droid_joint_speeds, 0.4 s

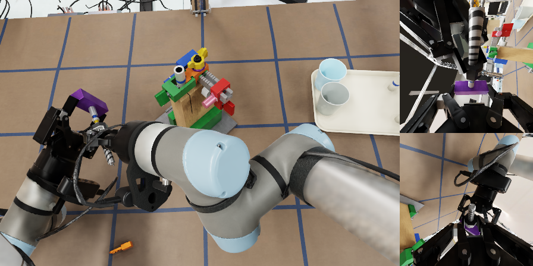R joints 125 -80 117 180 -70 217, 407 182 296, 40 71 -58, -30 70 65, 33. L joints -64 -127 -144 -246 38 61, 477 217 292, 85 -47 25, 12 -28 -95, 81. Camera 170 -22 809, 41 3 -91, -2 -100 -4

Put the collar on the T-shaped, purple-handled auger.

[0.00, 0.02, -0.03, 0.01, 0.00, 0.00, 1.00, 0.00, 0.00, 0.00, 0.00, 0.00, 0.00, 0.54]
